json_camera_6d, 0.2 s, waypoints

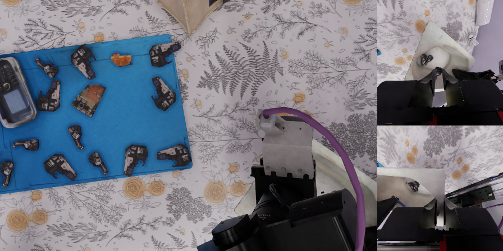R 263 166 722, -2 -42 91, 79 55 27, 12. L 160 102 683, 40 -33 86, 91 5 -40, 17. Camera 849, 1 1 -100
{"right": {"position": [0.263, 0.166, 0.722], "rotation": [0.615, -0.719, -0.324, 0.789, 0.551, 0.273], "gripper": 0.012}, "left": {"position": [0.160, 0.102, 0.683], "rotation": [-0.093, -0.942, -0.324, 0.914, 0.048, -0.404], "gripper": 0.017}}

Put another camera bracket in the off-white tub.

{"right": {"position": [0.263, 0.167, 0.723], "rotation": [0.616, -0.719, -0.322, 0.787, 0.554, 0.271], "gripper": 0.000}, "left": {"position": [0.153, 0.095, 0.652], "rotation": [-0.158, -0.923, -0.350, 0.895, 0.016, -0.446], "gripper": 0.033}}
